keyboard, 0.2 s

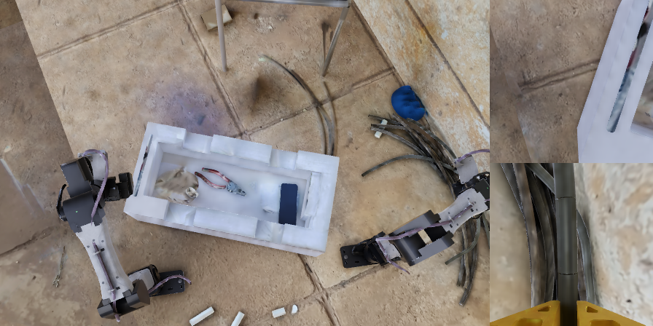R 681 1377 312, 28 89 35, 90 -37 23, 7. L -382 1200 281, -6 89 45, 99 0 13, 94. Camera 1511, -1 96 27, 100 1 0

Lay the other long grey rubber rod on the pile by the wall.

R> d5 f24 s3 x7
